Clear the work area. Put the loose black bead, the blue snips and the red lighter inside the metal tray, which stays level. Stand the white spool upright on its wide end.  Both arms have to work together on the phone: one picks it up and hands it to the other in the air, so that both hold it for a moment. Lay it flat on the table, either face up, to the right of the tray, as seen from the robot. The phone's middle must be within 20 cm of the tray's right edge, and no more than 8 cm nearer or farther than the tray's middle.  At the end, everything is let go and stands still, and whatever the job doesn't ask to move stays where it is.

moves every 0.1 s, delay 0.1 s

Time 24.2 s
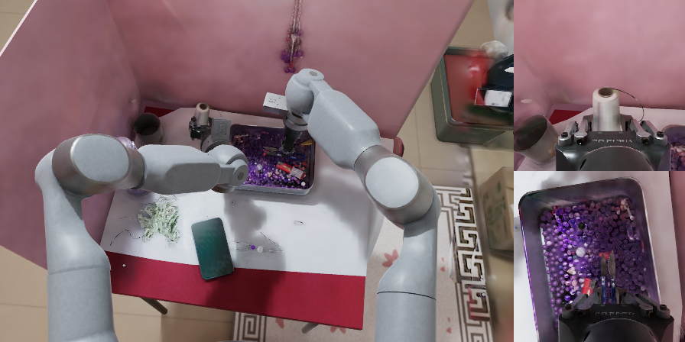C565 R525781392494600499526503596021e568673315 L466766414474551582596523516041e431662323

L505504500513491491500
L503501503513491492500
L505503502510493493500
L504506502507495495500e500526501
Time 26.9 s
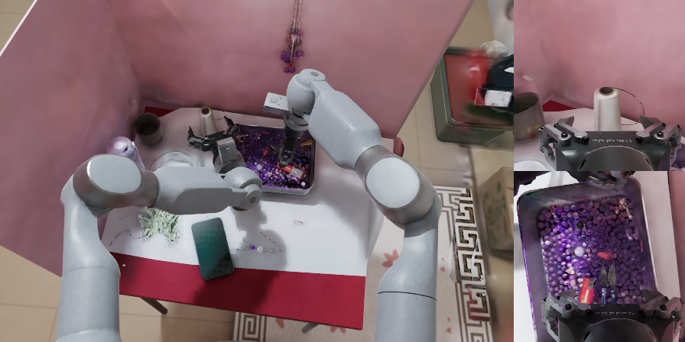C565 R525781392494600499526503596102e571672315 L467771413466537587594504535101e430681324

R506475493501501506500 L515485472499507505500
R510477489502503510500 L515488468497511509500e490489498
R508486489501502508500 L510495476497508507500e489497498
R507488485500502510500 L508497478497508507500
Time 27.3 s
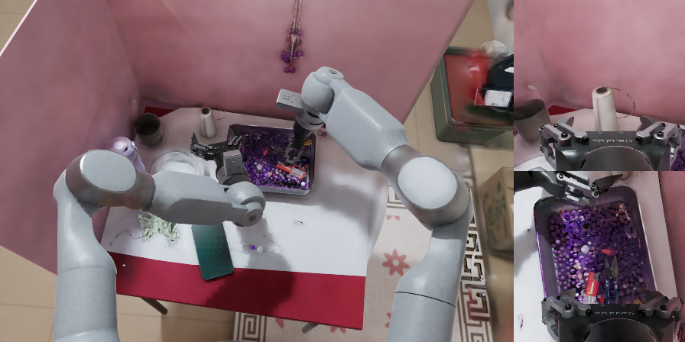C565 R529772389485599501529503596102e583667311 L473765403472536589596513525101e429676324

R507486481501503514500 L509495475497512511500
R516484479502504516500 L510496471497515513500
R514484478502503516500 L509498472497515513500
R511485476501503516500e546497470 L508499473496515513500
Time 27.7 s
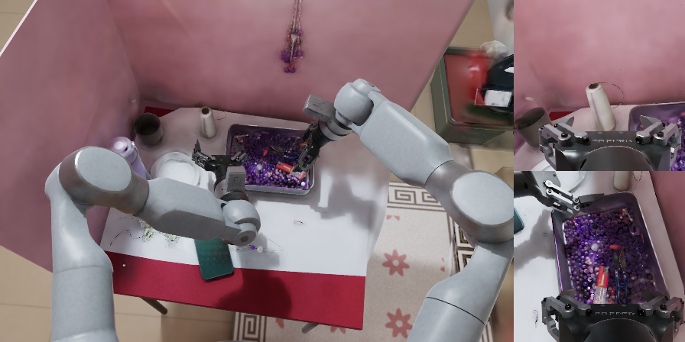C565 R533766380462592505532508594102e604666300 L477763392485535592595532504101e428670324

R512485478501504517500e542499468 L509499474496515513500
R515487479502504516500 L509500474496515513500
R516488478502504515500 L508501474496515513500
R512487478501504516500 L509501475496515513500
